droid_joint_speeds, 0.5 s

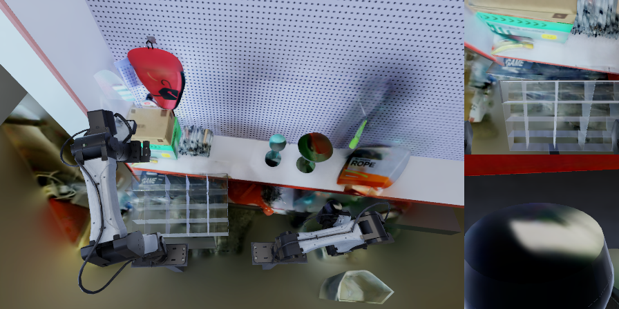R joints -84 154 43 69 -74 -39, 198 -522 240, 98 -9 -18, -10 -99 -4, 69. L joints 13 76 99 -84 5 11, 273 278 651, 49 2 -87, 1 -100 -1, 97. Camera -155 -42 1314, 53 -1 -85, -2 -100 0

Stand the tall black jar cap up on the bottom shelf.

[0.20, 0.37, 0.48, 0.25, 0.11, 0.33, 0.71, 0.00, 0.00, 0.00, 0.00, 0.00, 0.00, 0.00]
